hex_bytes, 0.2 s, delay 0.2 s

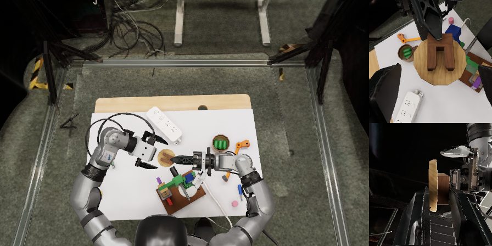R -40 845 220, -100 6 7, -7 -96 -27, 19. L -86 831 231, 75 65 -13, -39 28 -88, 78. Camera 1196, -1 92 38, 100 1 0

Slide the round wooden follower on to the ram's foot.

800800800800800800FFF8018008447F78037FE04A
